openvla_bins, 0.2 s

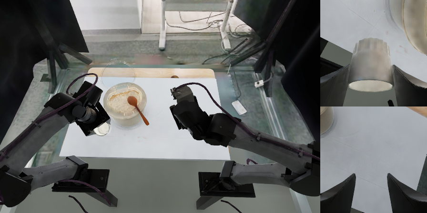R 92 27 762, -22 -41 89, 91 -42 3, 48. L -245 83 806, 0 21 98, 80 -58 13, 63. Camera 883, -1 -56 -83

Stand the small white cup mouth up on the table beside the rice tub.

113 135 130 136 119 124 141 127 134 136 114 125 113 149
